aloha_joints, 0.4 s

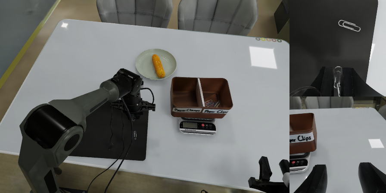R joints -1 14 -8 -9 17 10, 191 -289 177, 95 0 -32, 1 -100 3, 36. L joints -27 109 -76 -4 60 -27, 327 134 53, 0 -3 -100, 7 -100 3, 6. Camera 4 35 733, 52 9 -85, 18 -98 0
[-0.477, 1.909, -1.321, -0.077, 1.041, -0.474, 0.07, -0.012, 0.239, -0.146, -0.155, 0.305, 0.168, 0.43]

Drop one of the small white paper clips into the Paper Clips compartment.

[-0.527, 1.862, -1.363, -0.062, 1.063, -0.483, 0.00, -0.012, 0.239, -0.146, -0.155, 0.305, 0.168, 0.43]
